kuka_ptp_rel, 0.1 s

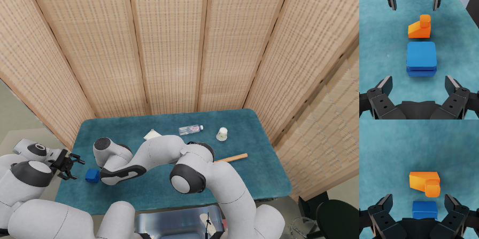R joints 39 50 27 -83 -25 141 124, 374 426 88, 5 23 -97, -99 12 -2, 85. L joints 79 42 -32 -100 -2 104 100, 386 597 75, -7 -64 -77, -99 12 0, 85. Camera -85 23 1083, 65 -2 -76, -2 -100 1

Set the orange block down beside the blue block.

R: PTP_REL {A1 0.08, A2 -0.04, A3 -0.08, A4 -0.03, A5 -0.11, A6 0.01, A7 0.08}
R: GRIP(85.0)
L: PTP_REL {A1 -0.01, A2 0.01, A3 0.01, A4 -0.07, A5 0.00, A6 0.10, A7 0.01}
L: GRIP(85.0)
